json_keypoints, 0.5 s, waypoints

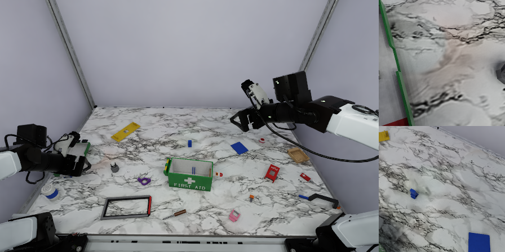R 336 -187 264, 66 50 -56, 60 -80 -1, 95. L 253 411 86, 57 -15 -81, -20 -98 4, 95. Camera -175 -1 643, 76 0 -65, 1 -100 1
{"right": {"points": [257.1, -247.0, 331.4, 301.8, -140.9, 264.6, 371.0, -233.0, 263.9]}, "left": {"points": [185.1, 429.8, 183.6, 241.3, 355.1, 88.8, 264.6, 467.8, 83.9]}}

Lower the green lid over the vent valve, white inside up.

{"right": {"points": [257.1, -247.0, 331.3, 301.7, -140.9, 264.4, 370.9, -233.0, 263.7]}, "left": {"points": [214.2, 466.1, 181.5, 277.6, 409.2, 79.2, 274.2, 524.4, 77.9]}}
